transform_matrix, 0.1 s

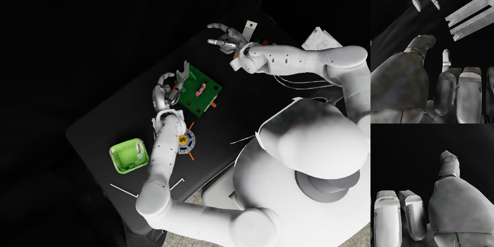R 623 -150 236, 60 80 -2, -69 53 48, 94, tips -58 -45 197, -57 -157 196, -22 -78 94, -2 -80 88, 17 -86 79. L 561 64 236, 30 -93 -21, 91 34 -23, 25, tips -50 80 190, -51 115 191, -27 82 91, -7 83 86, 12 89 76. Camera 222 258 1208, 16 -11 -98, -59 -81 -1
right matrix: -0.398 -0.694 0.600 0.623 0.277 0.532 0.800 -0.150 -0.874 0.485 -0.019 0.236; gripper: 0.094; thumb: -0.058 -0.045 0.197; index: -0.057 -0.157 0.196; middle: -0.022 -0.078 0.094; ring: -0.002 -0.080 0.088; little: 0.017 -0.086 0.079
left matrix: -0.286 0.911 0.299 0.561 0.124 0.344 -0.931 0.064 -0.950 -0.229 -0.211 0.236; gripper: 0.025; thumb: -0.050 0.080 0.190; index: -0.051 0.115 0.191; middle: -0.027 0.082 0.091; ring: -0.007 0.083 0.086; little: 0.012 0.089 0.076

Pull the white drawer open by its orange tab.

left matrix: -0.181 0.970 0.161 0.537 0.248 0.203 -0.947 0.026 -0.952 -0.132 -0.277 0.234
